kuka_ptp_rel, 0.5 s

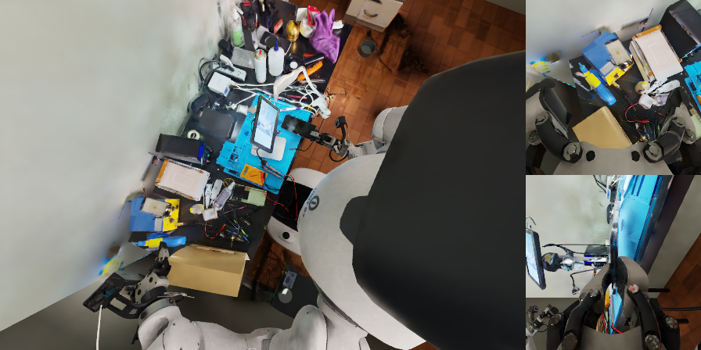R joints -139 -59 78 -88 -1 -55 -34, 153 -339 36, 99 -5 -9, -10 -15 -98, 7. L joints 81 -50 -111 -125 35 -4 -75, 458 345 351, 78 -22 -58, -28 -96 -1, 120. Camera 236 33 895, 5 -10 -99, -90 -44 0

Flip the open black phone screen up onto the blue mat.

R: PTP_REL {A1 0.08, A2 -13.77, A3 13.19, A4 2.21, A5 12.06, A6 -0.86, A7 28.58}
R: GRIP(0.0)
